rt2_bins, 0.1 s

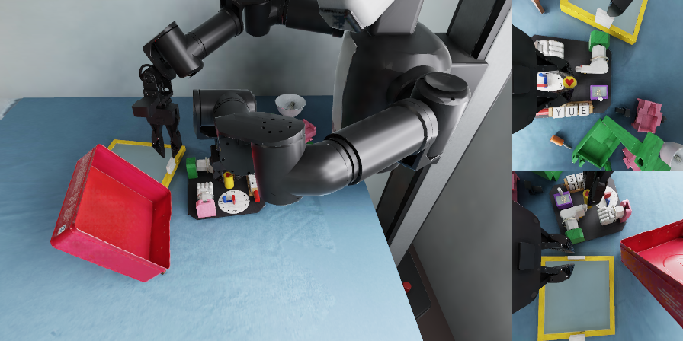R 581 -65 76, 3 18 -98, 99 -15 0, 27. L 391 9 37, 3 -33 -94, -99 -13 1, 28. Camera 315 703 724, -1 -73 -68, -100 1 0

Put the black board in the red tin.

0 128 128 128 128 128 128 178 126 128 131 128 128 128 255
